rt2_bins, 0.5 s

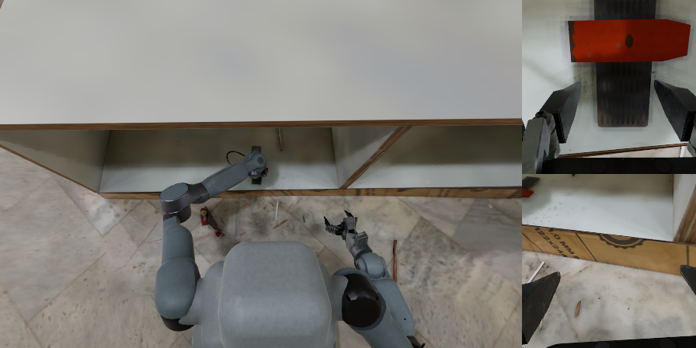R 299 -334 228, 79 21 -58, 25 -97 -2, 101. L 531 22 127, 17 -1 -99, -10 -99 0, 65. Camera 66 21 1428, 34 -2 -94, -3 -100 1

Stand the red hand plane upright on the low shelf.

0 128 128 128 128 128 128 0 64 186 137 128 126 161 108
